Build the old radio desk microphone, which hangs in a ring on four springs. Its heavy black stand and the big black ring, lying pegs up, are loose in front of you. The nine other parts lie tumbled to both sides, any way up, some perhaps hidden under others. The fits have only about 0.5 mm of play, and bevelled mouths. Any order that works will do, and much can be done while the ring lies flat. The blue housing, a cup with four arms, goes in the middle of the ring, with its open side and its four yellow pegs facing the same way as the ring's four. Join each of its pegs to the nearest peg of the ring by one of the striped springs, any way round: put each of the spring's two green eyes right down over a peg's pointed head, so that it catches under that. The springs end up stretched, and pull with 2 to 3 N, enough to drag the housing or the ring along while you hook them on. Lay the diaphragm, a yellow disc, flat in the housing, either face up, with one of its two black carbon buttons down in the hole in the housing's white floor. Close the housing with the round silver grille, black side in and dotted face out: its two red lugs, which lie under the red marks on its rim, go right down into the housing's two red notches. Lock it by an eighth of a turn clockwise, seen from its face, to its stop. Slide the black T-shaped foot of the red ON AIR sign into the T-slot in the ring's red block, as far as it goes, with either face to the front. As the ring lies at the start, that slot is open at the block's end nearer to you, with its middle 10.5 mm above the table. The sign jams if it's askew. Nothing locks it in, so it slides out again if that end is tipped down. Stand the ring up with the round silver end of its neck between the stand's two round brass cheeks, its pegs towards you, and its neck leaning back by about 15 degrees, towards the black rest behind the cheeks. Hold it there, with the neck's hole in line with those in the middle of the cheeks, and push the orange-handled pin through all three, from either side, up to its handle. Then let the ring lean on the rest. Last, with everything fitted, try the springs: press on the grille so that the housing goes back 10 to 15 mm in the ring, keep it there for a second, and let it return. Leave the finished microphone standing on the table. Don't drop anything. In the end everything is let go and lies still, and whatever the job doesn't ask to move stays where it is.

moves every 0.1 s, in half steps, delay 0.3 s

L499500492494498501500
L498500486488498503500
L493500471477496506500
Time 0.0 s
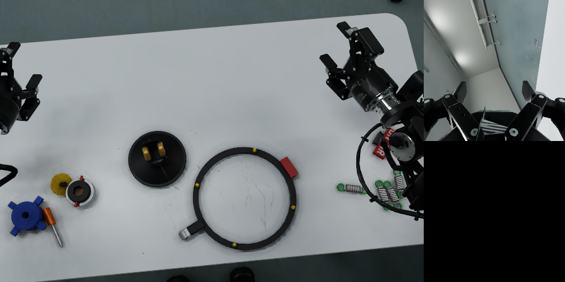C573 R558715366453516587518406528088e602683254 L408718358524527593483407532087e407676240

L490502461469492509500
L490506445467492511500
L487516436467494511500
L490512459481496506500
L490516459485496504500
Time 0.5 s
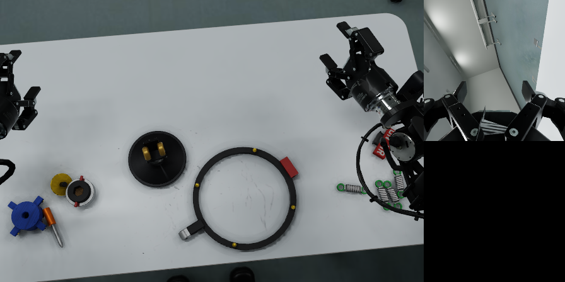C573 R558715366453516587518406528088e602683254 L407720350517549585486415552087e400672234

L492530443477496506500
L490530441477496506500
L490526443479494506500
L491532437475494507500
L492530443477496506500
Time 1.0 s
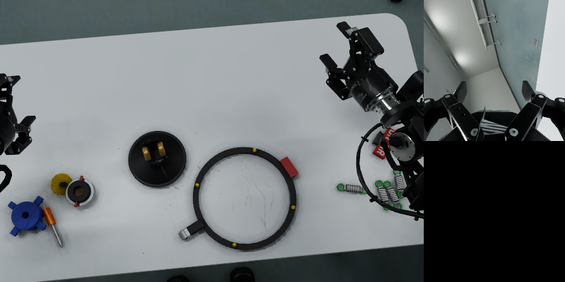C573 R558715366453516587518406528088e602683254 L405725337511566575488426567087e395666228

L492528443479496506500e491470491
L491532437475494505500e490466495
L489518449479496506500
L491516451481496506500
L492528441477494508500
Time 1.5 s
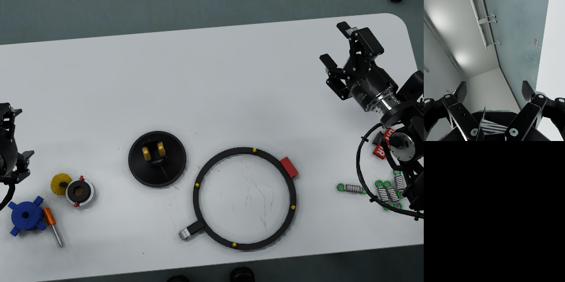C573 R558715366453516587518406528088e602683254 L402735319503582557488444582087e392661225

L494526445477496506500e499474506
L494524445477496506500e501470510
L489516449479494508500
L495518453481496506500
L496526447477496506500
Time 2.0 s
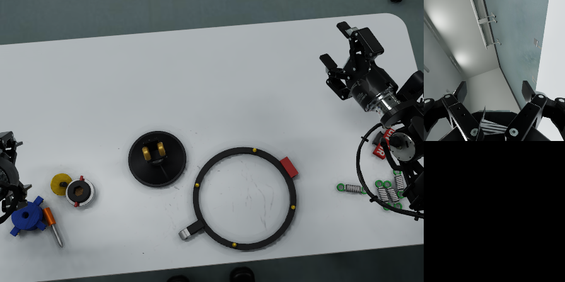C573 R558715366453516587518406528088e602683254 L400743305496592539486460591087e392657225

L494530445475496507500e511470527
L496518463481498506500
L496512481485496506500
L496516479483496506500
L501512486485498504500
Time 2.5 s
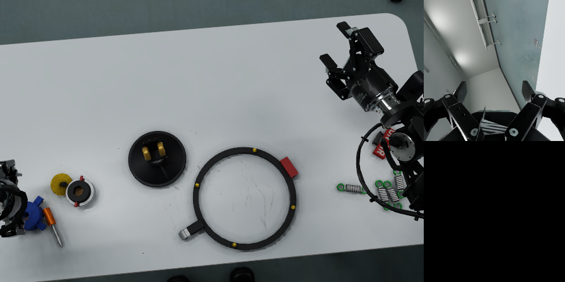C573 R558715366453516587518406528088e602683254 L398750289489598517484481597087e394651230

L503508494490498503500
L502504500494500501500
L502506498494500501500
L501508494492500503500
L501508494492500503500
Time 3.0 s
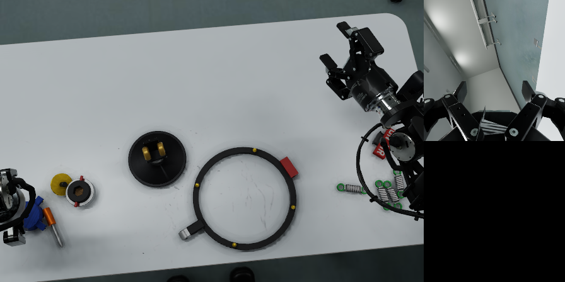C573 R558715366453516587518406528088e602683254 L398754285486599505481492598087e398648237

L502506498492500503500
L500508498492498503500
L502504502
L504500504
Le509492509
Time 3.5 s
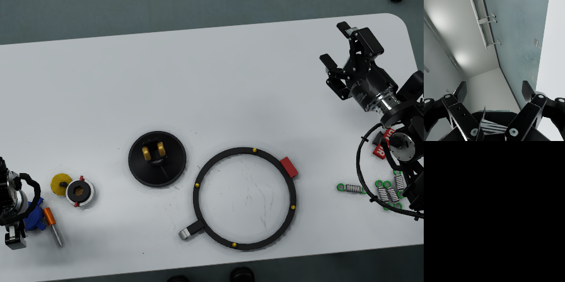C573 R558715366453516587518406528088e602683254 L397757282483598497479500598087e402647242

Le507494509
L501498506
L502498504
hold
hold
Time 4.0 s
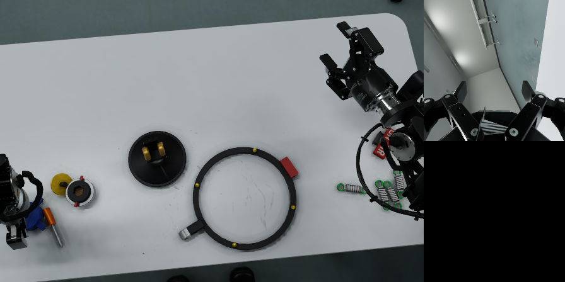C573 R558715366453516587518406528088e602683254 L398756283483598497480499598087e403646244

hold
hold
hold
hold
L502510500
